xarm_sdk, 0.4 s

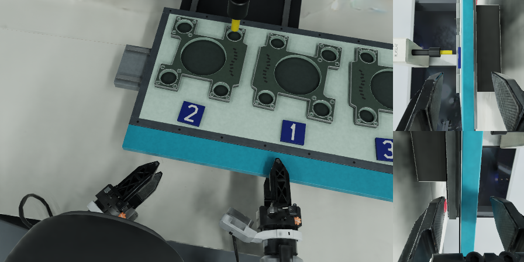R 270 -139 113, 98 19 -2, 2 1 100, 46. L 224 47 116, 84 -55 0, 0 0 -100, 46. Camera 70 -55 682, 39 9 -92, 21 -98 0
right.set_servo_cartesian([269.6, -139.1, 113.0, 91.0, 0.4, 101.2])
right.set_gripper_position(453)
left.set_servo_cartesian([223.9, 47.0, 116.1, -90.2, -0.2, -123.2])
left.set_gripper_position(456)

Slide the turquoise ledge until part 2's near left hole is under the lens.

right.set_servo_cartesian([272.5, -140.4, 114.3, 90.7, 0.1, 101.1])
right.set_gripper_position(39)
left.set_servo_cartesian([207.1, 8.7, 113.3, -91.0, -0.3, -127.5])
left.set_gripper_position(455)
